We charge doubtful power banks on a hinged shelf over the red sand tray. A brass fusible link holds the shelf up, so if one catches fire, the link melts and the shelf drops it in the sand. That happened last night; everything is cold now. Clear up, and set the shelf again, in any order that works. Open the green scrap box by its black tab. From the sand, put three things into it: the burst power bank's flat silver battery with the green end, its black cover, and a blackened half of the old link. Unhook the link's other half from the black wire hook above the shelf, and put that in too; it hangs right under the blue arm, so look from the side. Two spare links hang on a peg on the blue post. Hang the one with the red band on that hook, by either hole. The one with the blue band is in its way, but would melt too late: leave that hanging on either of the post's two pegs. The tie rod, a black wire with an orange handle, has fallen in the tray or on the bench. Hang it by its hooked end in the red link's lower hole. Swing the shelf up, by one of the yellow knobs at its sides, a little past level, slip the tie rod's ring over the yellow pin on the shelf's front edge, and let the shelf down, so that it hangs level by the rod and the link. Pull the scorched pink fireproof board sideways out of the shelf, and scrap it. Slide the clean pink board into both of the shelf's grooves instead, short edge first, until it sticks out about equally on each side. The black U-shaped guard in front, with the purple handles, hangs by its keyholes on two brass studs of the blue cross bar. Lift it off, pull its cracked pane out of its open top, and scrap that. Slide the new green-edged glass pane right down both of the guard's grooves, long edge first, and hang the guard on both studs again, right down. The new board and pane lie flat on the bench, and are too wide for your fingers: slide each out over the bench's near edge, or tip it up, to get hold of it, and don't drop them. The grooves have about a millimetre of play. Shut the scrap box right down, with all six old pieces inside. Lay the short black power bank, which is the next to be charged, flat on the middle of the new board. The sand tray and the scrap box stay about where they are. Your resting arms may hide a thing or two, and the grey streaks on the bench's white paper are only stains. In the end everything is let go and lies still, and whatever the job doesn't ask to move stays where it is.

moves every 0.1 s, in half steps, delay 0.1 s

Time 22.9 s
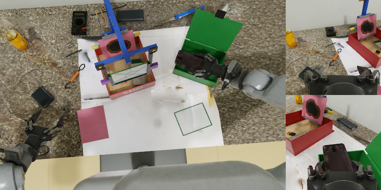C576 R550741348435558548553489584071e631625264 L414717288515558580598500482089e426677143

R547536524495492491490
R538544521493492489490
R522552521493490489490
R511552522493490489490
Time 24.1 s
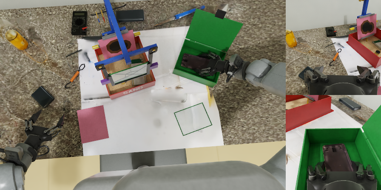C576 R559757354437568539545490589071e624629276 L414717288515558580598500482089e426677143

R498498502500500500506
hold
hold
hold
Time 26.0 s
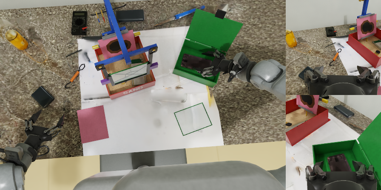C576 R555736348445569547559491581078e634620259 L414717288515558580598500482089e426677143

R433472470500522504500
R431486470498520504500
R429496473498520502500
R418504466498518502500
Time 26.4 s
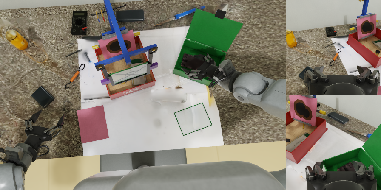C576 R545733344453568556571492570078e635621257 L414717288515558580598500482089e426677143

R441504473498510502500
R441508471496510502495
R438506476498518500495
R414506463498518502500
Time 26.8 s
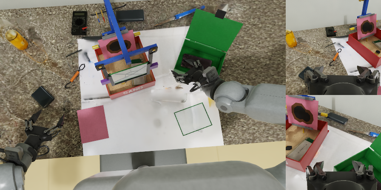C576 R535733341460568561580493560075e629621267 L414717288515558580598500482089e426677143

R437506470498508502500
R437508470496508502500
R438506476498518500500
R412504465498516502500
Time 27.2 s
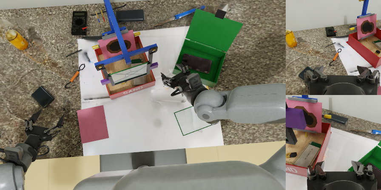C576 R524734337468569565587494549073e620624280 L414717288515558580598500482089e426677143

R435506470498508502500
R437506472498510502500
R437508474498518500500
R411506467498516502500
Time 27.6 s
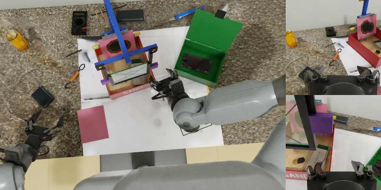C576 R514734333476569569592494538073e606631292 L414717288515558580598500482089e426677143

R410516475498518504500
R411526485498520504500
R439520489498512502500
R455526503500508500500e433522520
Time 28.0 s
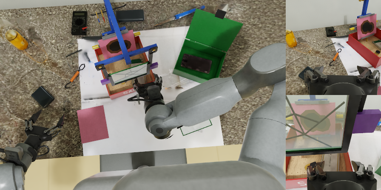C576 R498737330485569571597496524073e585642303 L414717288515558580598500482089e426677143

R476534519502510500500e442518515
R475534521502508498500
R486530516500506498500
R490524515
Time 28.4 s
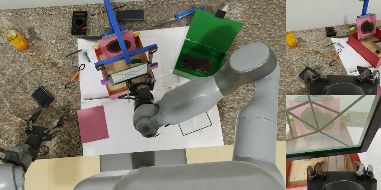C576 R494743335490568572598495518073e576645305 L414717288515558580598500482089e426677143

R492522513500504500500
R493518511
R493514507500504500500
R495510505
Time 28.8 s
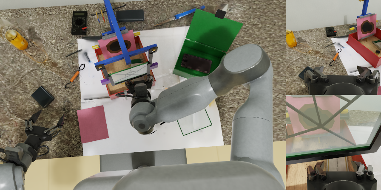C576 R494746337492568573599495516073e573648305 L414717288515558580598500482089e426677143

R496510503
R495510505
R495510505
R496508503500502500500
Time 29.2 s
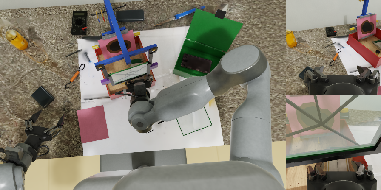C576 R493748339493568573599495515073e572649305 L414717288515558580598500482089e426677143

R496506502
R496504498
hold
hold
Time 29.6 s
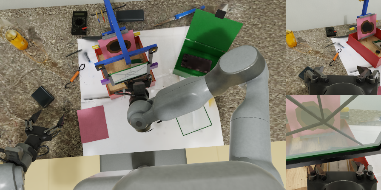C576 R493749339493568573599495514073e571650305 L414717288515558580598500482089e426677143

hold
R499510510
R499518522500502502500
R501524526
R501526524
R502524520
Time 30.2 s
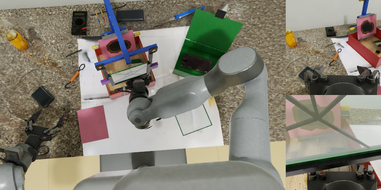C576 R492752343493568573599496513073e571651305 L414717288515558580598500482089e426677143

R500518514
R499512508
R499512506e503518494
R500508502e503516494
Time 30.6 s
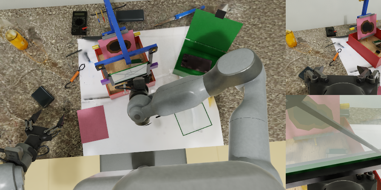C576 R492755346493568573599496513073e571653305 L414717288515558580598500482089e426677143

R502506498
R504504498500502500460
R504504498500502500460
R502504496500500500460
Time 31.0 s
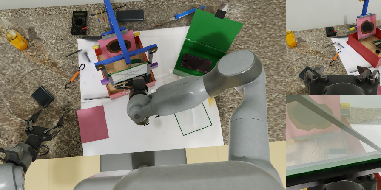C576 R492755347493567574599496513065e572654304 L414717288515558580598500482089e426677143

R502504496500500498460
R502504496498500498460
R499494494502500500490
R497482492506500503490
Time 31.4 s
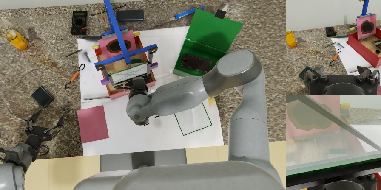C576 R492755347494567574599496512065e571654304 L414717288515558580598500482089e426677143

R495474489510498503490
R495472491510498503490
R495480495
R496490500e504506497
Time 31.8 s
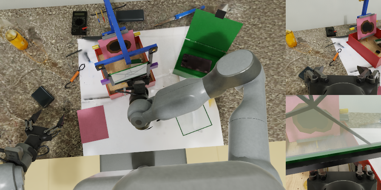C576 R492751345492563577599497512065e571654304 L414717288515558580598500482089e426677143

R498494504e506508497
hold
hold
hold
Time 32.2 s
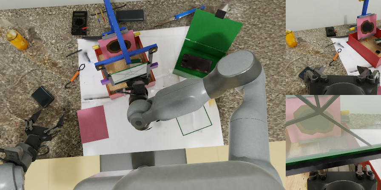C576 R492750345492563578599497513065e571655304 L414717288515558580598500482089e426677143

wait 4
R498484502510496499490
R493468505522490499490
R494462501526486499490
R496460500526484499490e517518492
R500460496527484497490e532528484
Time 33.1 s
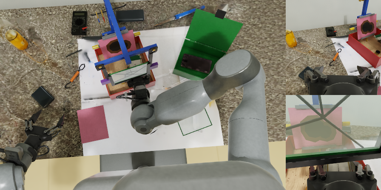C576 R490741346484547587598494521065e572655304 L414717288515558580598500482089e426677143

R513468490526488499490
R518468486525486497490
R518466486523484495490e547518481
R525460491521484492490e570514474
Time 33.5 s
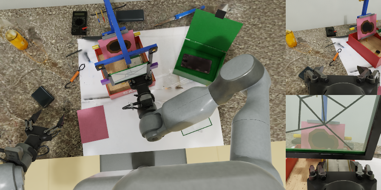C576 R491734345476532592595488529065e577657302 L414717288515558580598500482089e426677143

R539468493517484492490
R547476498511482491490
R554478504509480489490e595466467
R561482509503482488490e606460456
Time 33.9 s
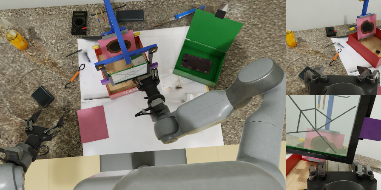C576 R496727343462523590588478542065e592654297 L414717288515558580598500482089e426677143

R573494511497486490490
R571496515495484491490
R570496519495484493490
R580502522491484493490
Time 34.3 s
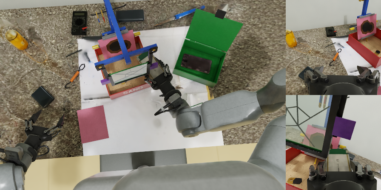C576 R506727343453528584581475553065e608645289 L414717288515558580598500482089e426677143

R584506522487482492490
R570500523493490493490
R572500525493490493490
R567512514487482494490
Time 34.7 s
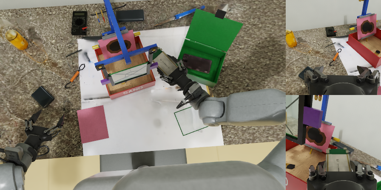C576 R518729345445537575572477565065e621633279 L414717288515558580598500482089e426677143

R585510526489486493490
R583510526489486493490
R582512522485484492490
R572508523489488493490
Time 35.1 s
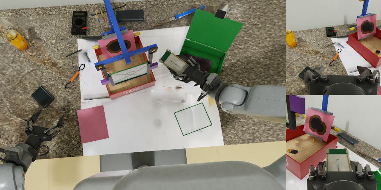C576 R533734346436549559559483579065e629625269 L414717288515558580598500482089e426677143

R569510527491488493490
R569520516485482492490
R552512518491490493490
R546514522495492493490
